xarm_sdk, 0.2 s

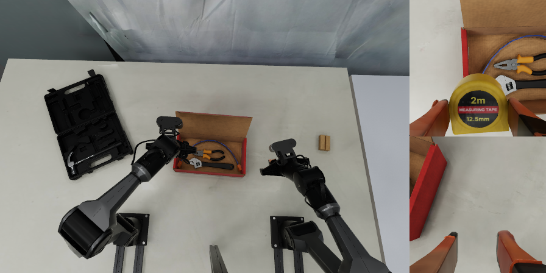R 238 -232 139, 39 10 -91, 26 -97 0, 36. L 268 126 175, 22 -8 -97, -8 -99 6, 55. Camera 60 22 971, 31 0 -95, 2 -100 0
right.set_servo_cartesian([237.8, -232.5, 138.6, -180.0, -24.0, 14.8])
right.set_gripper_position(307)
left.set_servo_cartesian([268.0, 125.8, 174.6, 176.3, -12.8, -4.0])
left.set_gripper_position(470)

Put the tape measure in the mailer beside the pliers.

right.set_servo_cartesian([237.9, -232.5, 138.4, -179.9, -24.1, 14.7])
left.set_servo_cartesian([267.1, 92.8, 167.1, 177.4, -12.7, -7.5])
left.set_gripper_position(413)
